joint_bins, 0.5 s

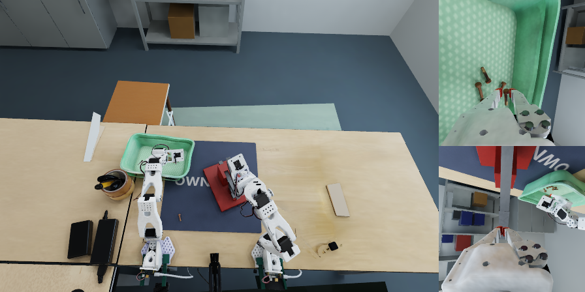R joints -37 -34 3 59 90, 203 -52 200, 73 43 -53, -52 85 -2, 0. L joints -6 35 -28 40 3, 360 221 54, 67 6 -74, 74 3 67, 9. Camera -103 -3 871, 52 -1 -85, 2 -100 2

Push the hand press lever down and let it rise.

128 128 128 128 128 0 128 144 109 137 124 44
